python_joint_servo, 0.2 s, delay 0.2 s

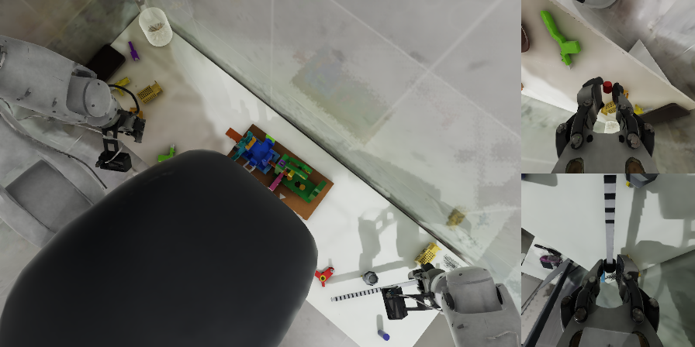R joints -122 38 92 -109 -104 -37 -19, 335 -394 53, 2 0 -100, 61 79 1, 22. L joints 95 37 -43 -136 122 -12 4, 161 393 54, 8 -11 -99, -52 84 -13, 15. Camera 156 -38 994, 14 12 -98, 65 -76 0
right.servo_j([-2.123, 0.656, 1.607, -1.902, -1.814, -0.654, -0.334])
right.gripper.move(0.022)
left.servo_j([1.660, 0.638, -0.751, -2.367, 2.130, -0.207, 0.077])
left.gripper.move(0.015)

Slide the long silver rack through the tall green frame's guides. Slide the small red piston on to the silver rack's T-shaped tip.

right.servo_j([-1.749, 0.813, 1.488, -1.985, -1.769, -0.703, -0.563])
right.gripper.move(0.000)
left.servo_j([1.475, 0.963, -0.912, -2.440, 2.231, -0.034, 0.362])
left.gripper.move(0.000)
